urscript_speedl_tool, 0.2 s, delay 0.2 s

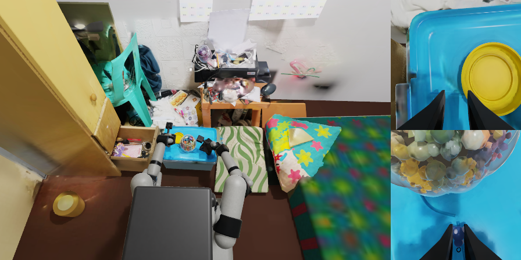R 38 1313 688, -60 76 23, 36 1 93, 12. L -177 1282 758, 8 83 56, 99 0 -14, 24. Camera 1327, 0 84 54, 100 0 0

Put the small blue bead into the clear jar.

speedl(in_tool([0.070, 0.009, -0.107, -0.03, 0.01, -0.01]), a=5) # right
rq_move(239) # right
speedl(in_tool([0.005, 0.008, -0.001, 0.00, -0.06, -0.02]), a=5) # left
rq_move(187) # left
